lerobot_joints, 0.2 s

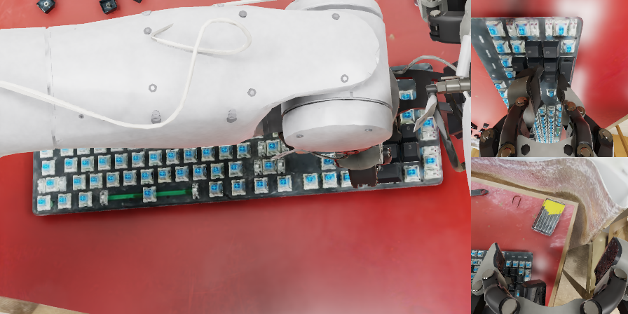R joints -88 -79 92 -126 -77 -3 63, 463 -242 194, 81 12 -57, 16 -99 2, 121. L joints 12 -105 15 -57 18 -5 -67, 349 -133 41, 7 -3 -100, -99 -13 -7, 16. Camera 112 -205 848, 26 24 -94, 10 -97 -22
{"right_j1.pos": -88.0, "right_j2.pos": -78.6, "right_j3.pos": 91.8, "right_j4.pos": -125.6, "right_j5.pos": -77.4, "right_j6.pos": -3.2, "right_j7.pos": 63.3, "right_grip.pos": 100, "left_j1.pos": 11.6, "left_j2.pos": -105.3, "left_j3.pos": 15.2, "left_j4.pos": -57.5, "left_j5.pos": 17.8, "left_j6.pos": -4.5, "left_j7.pos": -67.4, "left_grip.pos": 14}

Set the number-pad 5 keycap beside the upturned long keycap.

{"right_j1.pos": -88.0, "right_j2.pos": -78.6, "right_j3.pos": 91.8, "right_j4.pos": -125.6, "right_j5.pos": -77.4, "right_j6.pos": -3.2, "right_j7.pos": 63.3, "right_grip.pos": 100, "left_j1.pos": 11.8, "left_j2.pos": -105.3, "left_j3.pos": 15.4, "left_j4.pos": -57.4, "left_j5.pos": 18.0, "left_j6.pos": -4.6, "left_j7.pos": -67.2, "left_grip.pos": 13}
